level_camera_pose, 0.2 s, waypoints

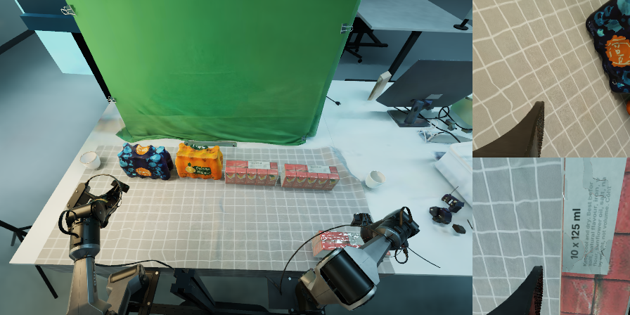R 450 750 233, 0 99 12, -7 12 -99, 99. L -404 680 339, -21 79 58, 47 -44 76, 99. Camera 890, 2 78 62, 100 -3 0
R613688308500599512493512401099 L399670335479579558547456576099

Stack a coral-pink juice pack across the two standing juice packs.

R613695309501599512494513401099 L399670335479579557547457577099
